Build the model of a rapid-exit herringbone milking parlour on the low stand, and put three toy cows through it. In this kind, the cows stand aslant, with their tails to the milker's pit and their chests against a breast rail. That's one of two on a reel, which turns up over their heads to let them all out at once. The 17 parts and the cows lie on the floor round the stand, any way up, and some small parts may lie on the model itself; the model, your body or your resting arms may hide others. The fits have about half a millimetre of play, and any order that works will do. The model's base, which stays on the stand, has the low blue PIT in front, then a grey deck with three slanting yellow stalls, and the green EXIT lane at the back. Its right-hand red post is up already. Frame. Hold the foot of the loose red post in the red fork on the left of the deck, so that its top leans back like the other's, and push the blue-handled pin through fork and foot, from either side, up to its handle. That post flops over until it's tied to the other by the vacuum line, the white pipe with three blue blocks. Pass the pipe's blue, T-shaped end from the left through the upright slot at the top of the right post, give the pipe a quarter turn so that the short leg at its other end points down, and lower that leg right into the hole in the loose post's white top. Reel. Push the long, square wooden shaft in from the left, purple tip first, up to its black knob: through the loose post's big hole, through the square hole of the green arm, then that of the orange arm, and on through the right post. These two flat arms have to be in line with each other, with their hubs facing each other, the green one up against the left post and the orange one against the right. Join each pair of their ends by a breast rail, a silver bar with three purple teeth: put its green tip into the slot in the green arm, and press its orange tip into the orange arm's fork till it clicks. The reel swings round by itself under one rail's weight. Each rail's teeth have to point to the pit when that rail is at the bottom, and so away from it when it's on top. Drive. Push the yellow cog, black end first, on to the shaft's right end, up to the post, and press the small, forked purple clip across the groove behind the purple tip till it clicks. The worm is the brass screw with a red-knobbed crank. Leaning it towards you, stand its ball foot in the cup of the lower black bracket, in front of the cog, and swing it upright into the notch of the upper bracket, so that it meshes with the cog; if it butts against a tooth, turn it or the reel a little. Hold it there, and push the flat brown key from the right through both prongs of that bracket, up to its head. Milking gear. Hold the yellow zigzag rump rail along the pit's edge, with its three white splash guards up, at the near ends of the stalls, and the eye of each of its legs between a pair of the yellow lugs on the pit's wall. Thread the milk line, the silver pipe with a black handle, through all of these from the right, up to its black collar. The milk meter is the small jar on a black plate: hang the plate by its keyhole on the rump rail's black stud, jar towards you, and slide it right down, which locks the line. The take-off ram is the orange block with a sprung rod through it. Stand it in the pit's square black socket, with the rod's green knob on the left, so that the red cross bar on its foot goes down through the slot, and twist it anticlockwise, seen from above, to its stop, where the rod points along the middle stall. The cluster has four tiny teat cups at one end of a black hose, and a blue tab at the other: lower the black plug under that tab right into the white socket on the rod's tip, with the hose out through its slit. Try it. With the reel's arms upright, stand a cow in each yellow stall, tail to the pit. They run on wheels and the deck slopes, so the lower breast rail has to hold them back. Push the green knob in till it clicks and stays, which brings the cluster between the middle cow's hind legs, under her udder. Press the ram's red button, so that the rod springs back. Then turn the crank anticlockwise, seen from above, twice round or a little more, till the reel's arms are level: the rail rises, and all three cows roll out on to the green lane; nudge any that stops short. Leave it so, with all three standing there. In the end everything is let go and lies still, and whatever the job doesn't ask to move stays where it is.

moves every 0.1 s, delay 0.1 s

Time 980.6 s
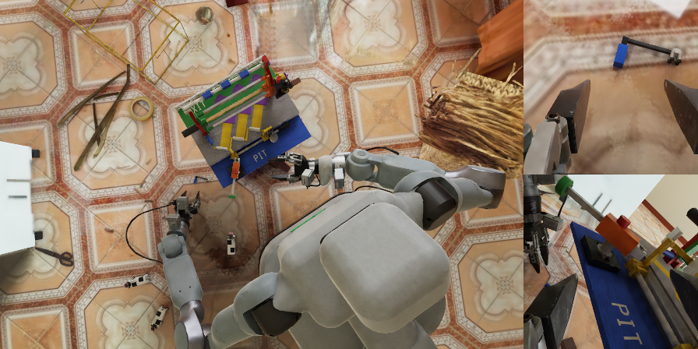C587 R503793272401515499489435576070e659749253 L423868255507574567599489501054e454754145

L511491510492485495500
L511489513492486495500
L509488514492486495500
L506488516493485495500
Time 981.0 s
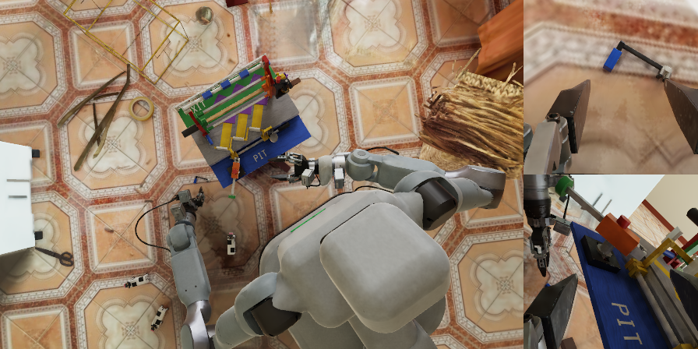C587 R503793272401515499489435576070e659749253 L427866257499582557595483526054e458756143

L505487518493485495500
L502489517493485495500e504514517
L501491516493485495500e483500519
L501499509491486496500
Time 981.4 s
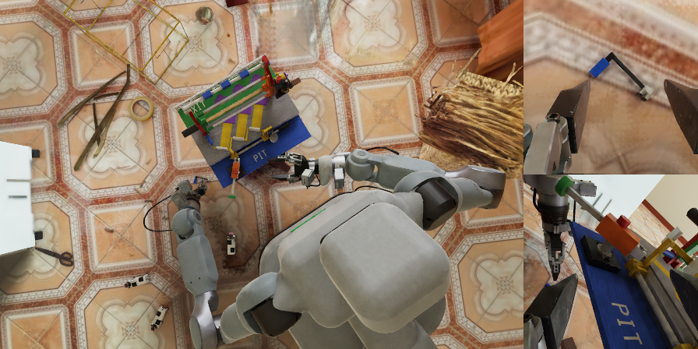C587 R503793272401515499489435576070e659749253 L429863263494589546584479550054e461762149

L500503506491487496500
L502507504491486495500e491505522
L500510501491485496500
L501510502491485496500
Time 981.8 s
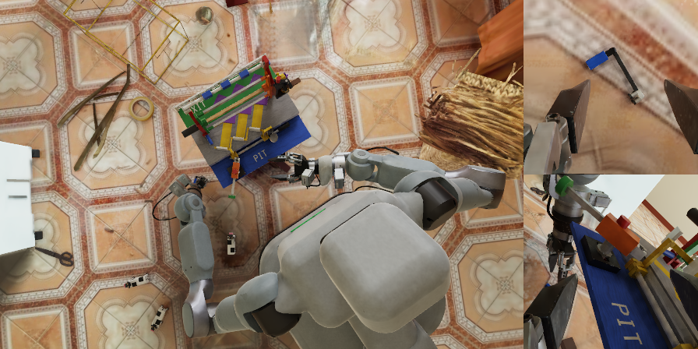C587 R503793272401515499489435576070e659749253 L430864264493595532569482570054e456763158

L502509502491485494500e500510527
L497506504491485495500e494505529
L495505504491485497500
L500504504495492498500
